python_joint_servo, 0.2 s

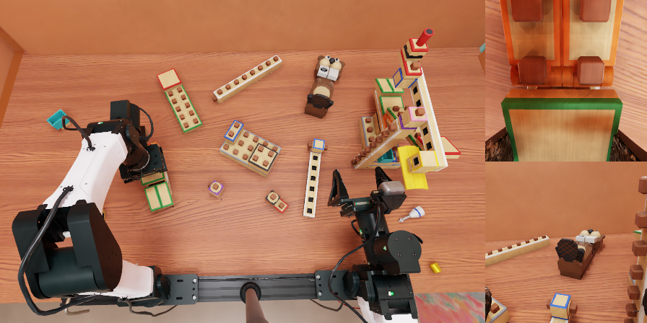R joints 2 1 1 -3 -4 6, 242 -233 189, 100 8 -4, 8 -99 -10, 96. L joints 6 98 66 -56 -1 -11, 302 281 68, 3 1 -100, 29 -96 0, 63. Camera 60 34 796, 34 -1 -94, -3 -100 0
right.servo_j([0.027, 0.016, 0.026, -0.058, -0.066, 0.102])
right.gripper.move(0.096)
left.servo_j([0.099, 1.715, 1.151, -0.976, -0.009, -0.198])
left.gripper.move(0.063)

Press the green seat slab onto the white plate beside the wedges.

left.servo_j([0.100, 1.735, 1.143, -0.975, -0.008, -0.198])
left.gripper.move(0.022)
